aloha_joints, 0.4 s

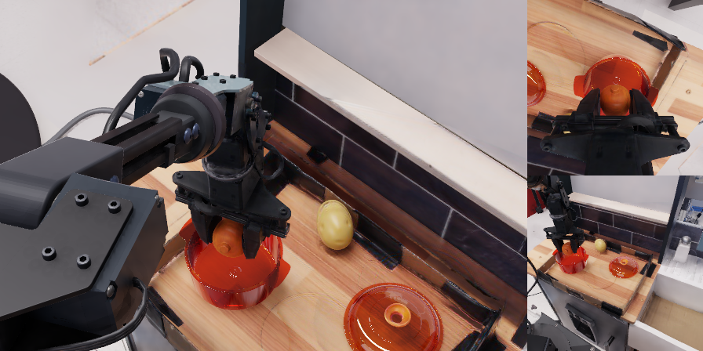R joints 31 4 30 1 54 8, 237 143 70, 1 -1 -100, -40 92 -1, 30. Camera 12 -132 597, 43 45 -79, 73 -69 0
[0.538, 0.062, 0.522, 0.015, 0.948, 0.133, 0.58]

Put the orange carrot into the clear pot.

[0.529, 0.098, 0.547, 0.027, 0.884, 0.121, 0.29]
